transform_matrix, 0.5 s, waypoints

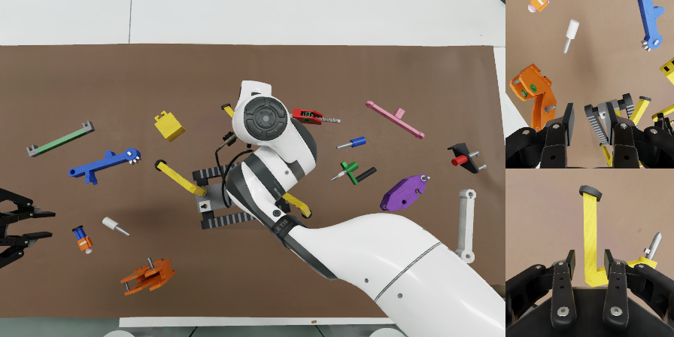R 666 25 30, 24 15 -96, 63 -78 3, 40. L 416 382 262, 2 -32 -95, 99 -14 7, 34. Camera 462 0 748, 11 0 -99, 0 -100 0
right matrix: 0.743 0.625 0.238 0.666 0.608 -0.780 0.148 0.025 0.278 0.035 -0.960 0.030; gripper: 0.040
left matrix: 0.158 0.987 0.019 0.416 0.935 -0.144 -0.323 0.382 -0.316 0.069 -0.946 0.262; gripper: 0.034

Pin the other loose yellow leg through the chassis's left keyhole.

right matrix: 0.737 0.625 0.259 0.680 0.603 -0.780 0.165 0.032 0.305 0.034 -0.952 0.018
left matrix: 0.158 0.987 0.021 0.416 0.934 -0.143 -0.327 0.383 -0.320 0.071 -0.945 0.263; gripper: 0.035
